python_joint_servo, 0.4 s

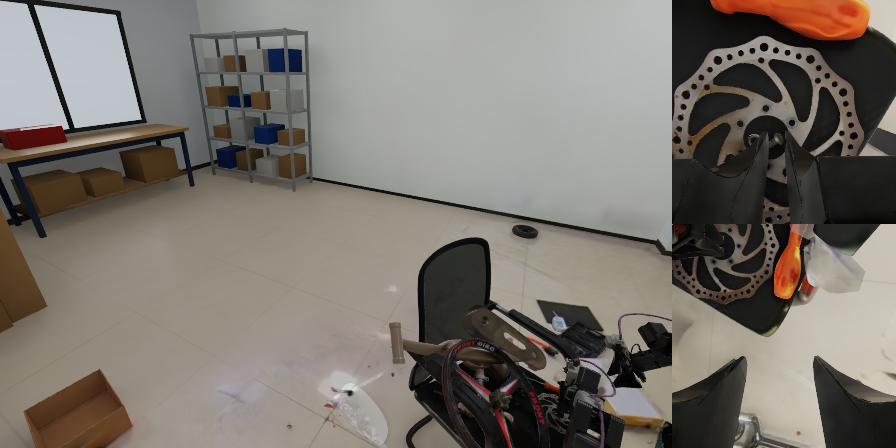R joints -36 67 50 -59 -43 -70, 225 -358 155, 54 46 -71, 64 -77 -1, 50. L joints -65 138 104 -15 -10 -11, 270 -213 31, 43 -52 -73, -77 -64 0, 12. Camera -65 853 1127, 81 -40 -43, -44 -90 0
right.servo_j([-0.621, 1.177, 0.880, -1.034, -0.754, -1.223])
right.gripper.move(0.050)
left.servo_j([-1.130, 2.405, 1.818, -0.254, -0.167, -0.192])
left.gripper.move(0.012)

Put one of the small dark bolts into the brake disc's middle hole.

right.gripper.move(0.051)
left.servo_j([-1.128, 2.409, 1.822, -0.258, -0.166, -0.191])
left.gripper.move(0.022)
